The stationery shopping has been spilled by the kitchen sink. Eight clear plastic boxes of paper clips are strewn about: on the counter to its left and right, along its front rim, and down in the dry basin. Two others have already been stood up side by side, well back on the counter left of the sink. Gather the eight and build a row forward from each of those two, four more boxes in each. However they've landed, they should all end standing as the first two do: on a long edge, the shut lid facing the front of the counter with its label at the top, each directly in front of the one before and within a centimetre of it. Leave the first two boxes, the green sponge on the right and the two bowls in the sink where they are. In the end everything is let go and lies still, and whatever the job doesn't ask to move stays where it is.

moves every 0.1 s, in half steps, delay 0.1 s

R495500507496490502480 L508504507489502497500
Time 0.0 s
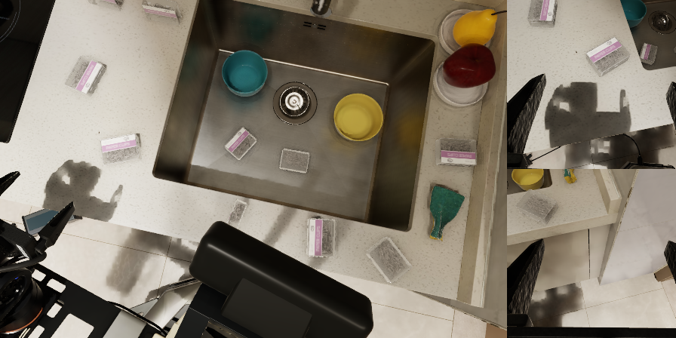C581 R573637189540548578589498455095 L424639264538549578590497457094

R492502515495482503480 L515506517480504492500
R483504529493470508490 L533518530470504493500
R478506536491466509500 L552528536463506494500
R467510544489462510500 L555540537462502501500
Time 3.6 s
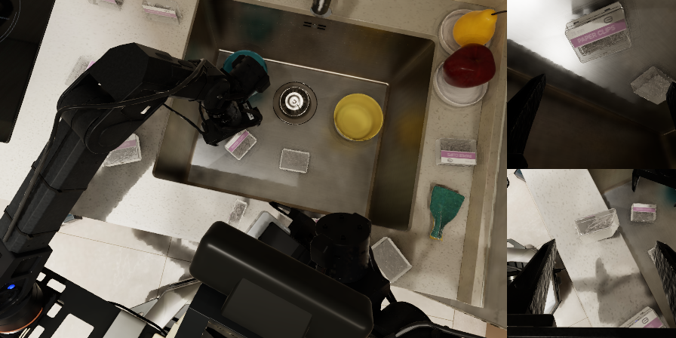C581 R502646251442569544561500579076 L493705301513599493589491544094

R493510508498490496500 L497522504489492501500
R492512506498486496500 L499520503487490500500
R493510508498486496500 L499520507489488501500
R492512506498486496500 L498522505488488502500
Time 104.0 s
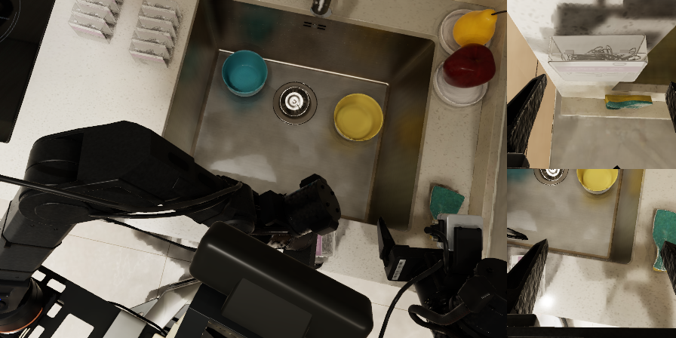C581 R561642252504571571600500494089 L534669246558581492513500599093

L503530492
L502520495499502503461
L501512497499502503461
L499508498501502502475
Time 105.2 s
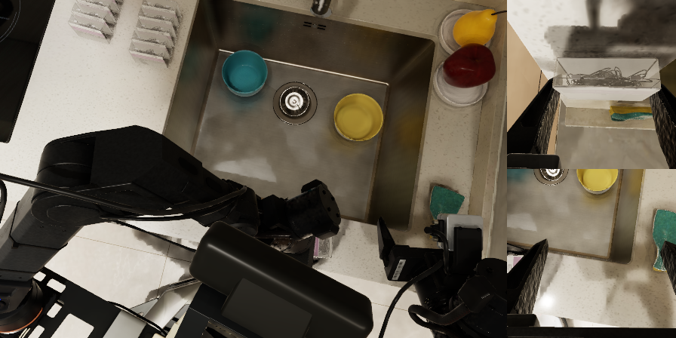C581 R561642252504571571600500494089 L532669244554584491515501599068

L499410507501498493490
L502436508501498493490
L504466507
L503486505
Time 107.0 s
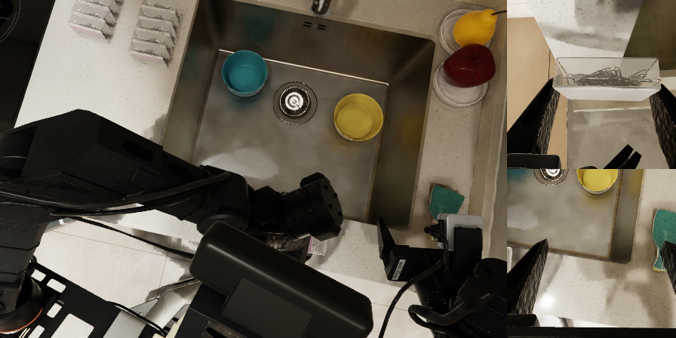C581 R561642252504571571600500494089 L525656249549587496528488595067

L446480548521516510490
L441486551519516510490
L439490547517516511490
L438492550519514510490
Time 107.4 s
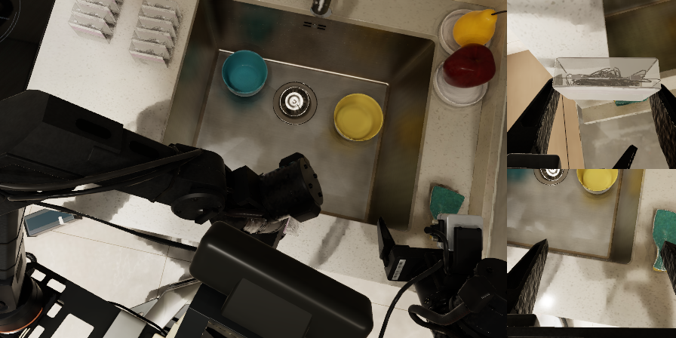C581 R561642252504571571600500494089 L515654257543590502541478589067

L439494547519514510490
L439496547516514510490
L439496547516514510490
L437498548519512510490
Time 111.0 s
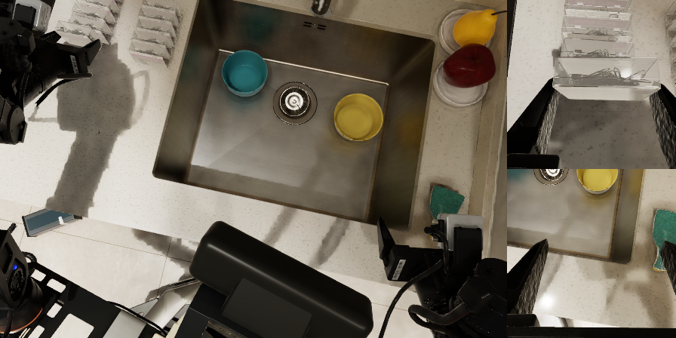C581 R561642252504571571600500494089 L422662338523556579596500472067

L494544510
L497536508
L500522509
L501514506
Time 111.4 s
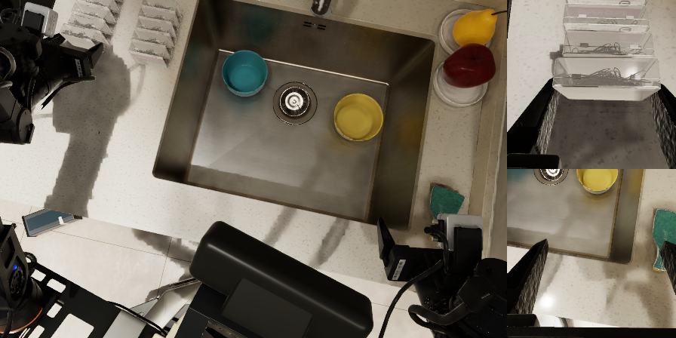C581 R561642252504571571600500494089 L421668339523557579596500472067

L500510504
L499506503500502500517
L499504503500502500517
L499504503501500502512
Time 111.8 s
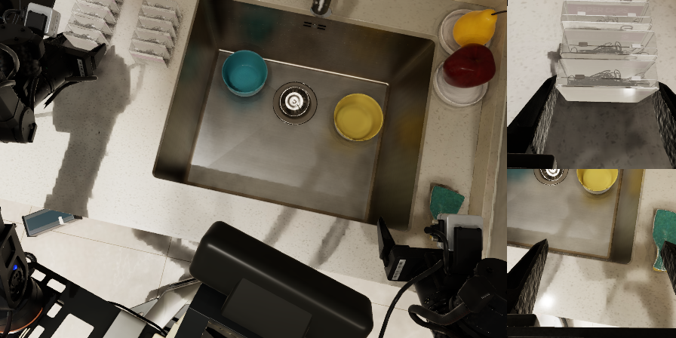C581 R561642252504571571600500494089 L421668340523557579596500472081

L500506500
L497506499
L499504498
hold
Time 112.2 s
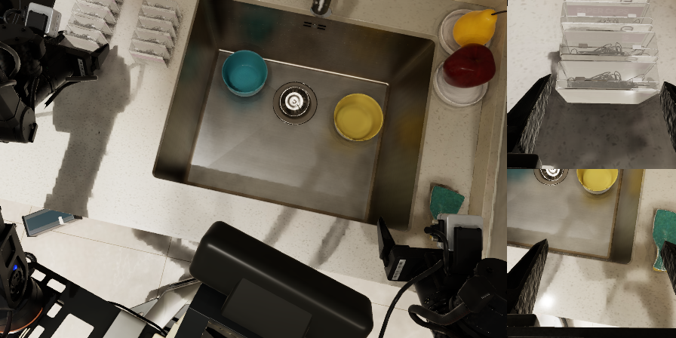C581 R561642252504571571600500494089 L421669340523557579596500472083

L495492487
L491484473
L487468457
L486452447
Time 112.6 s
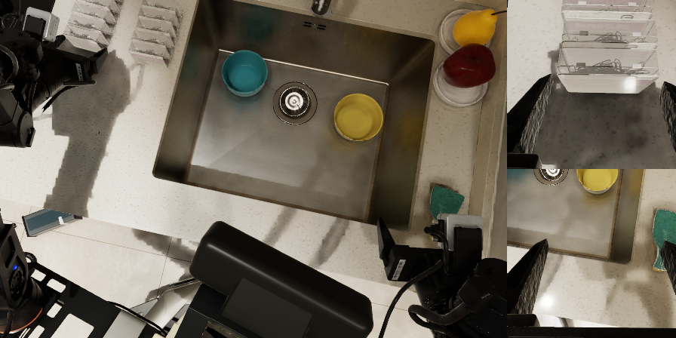C581 R561642252504571571600500494089 L420668336523558578596500472083

L485438445
L485428445
L492448468
L499470489
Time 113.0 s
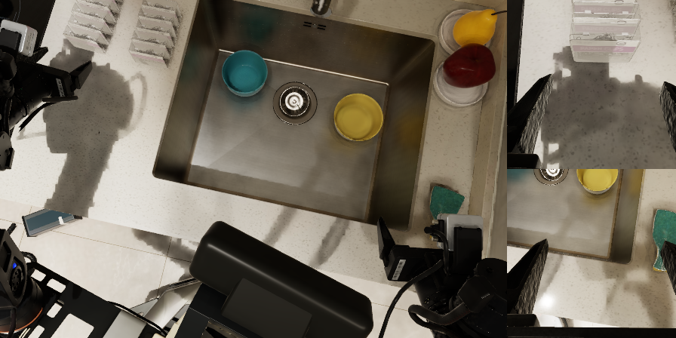C581 R561642252504571571600500494089 L417658326523557579596501472083

L501488497
L501496497
L501498497
hold
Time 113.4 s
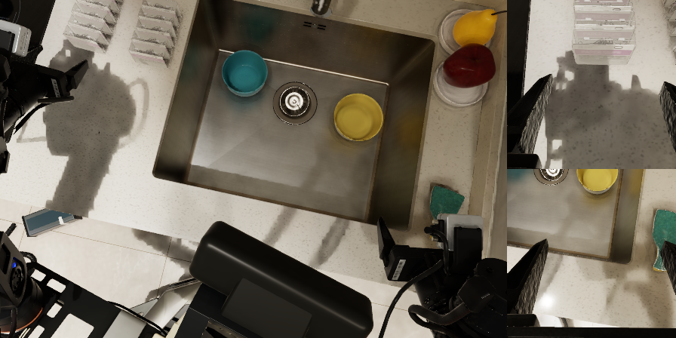C581 R561642252504571571600500494089 L417657326523557579596501472083

hold
hold
hold
hold
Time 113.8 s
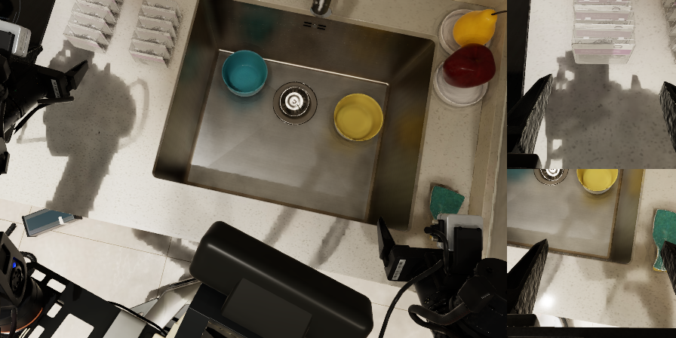C581 R561642252504571571600500494089 L417657326523557579596501472083

hold
hold
hold
hold
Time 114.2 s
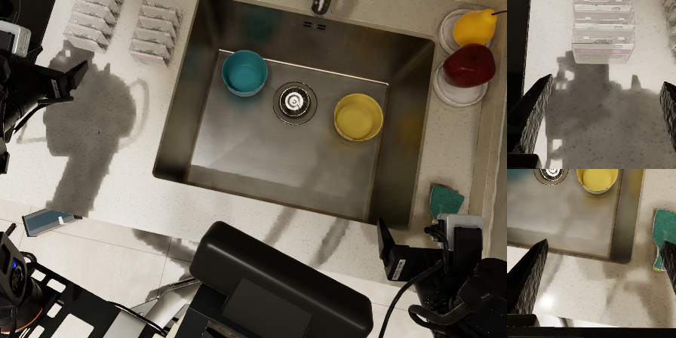C581 R561642252504571571600500494089 L417657326523557579596501472083

hold
hold
hold
hold
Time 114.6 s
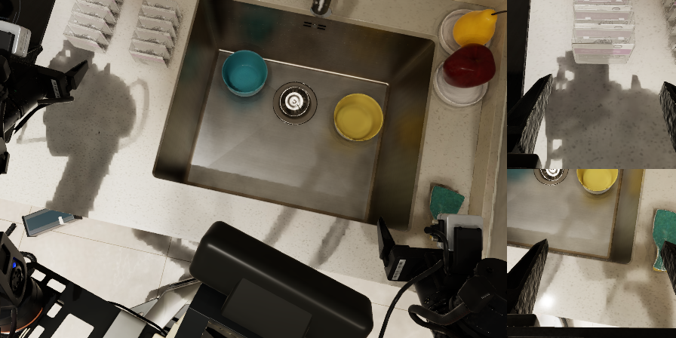C581 R561642252504571571600500494089 L417657326523557579596501472083

done
